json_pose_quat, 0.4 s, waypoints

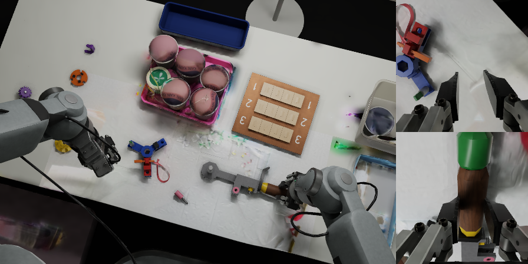R 327 -131 19, 0 27 -96, -100 5 1, 28. L 276 314 68, -11 -19 -97, -75 66 -4, 27. Camera 142 42 1317, 22 6 -97, 26 -97 0
{"right": {"position": [0.327, -0.131, 0.019], "rotation": [0.094, -0.684, 0.717, 0.096], "gripper": 0.028}, "left": {"position": [0.276, 0.314, 0.068], "rotation": [0.092, 0.409, -0.906, 0.065], "gripper": 0.027}}

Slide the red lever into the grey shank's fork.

{"right": {"position": [0.332, -0.137, 0.019], "rotation": [0.095, -0.682, 0.720, 0.087], "gripper": 0.000}, "left": {"position": [0.273, 0.425, 0.071], "rotation": [-0.044, 0.400, -0.916, 0.008], "gripper": 0.028}}
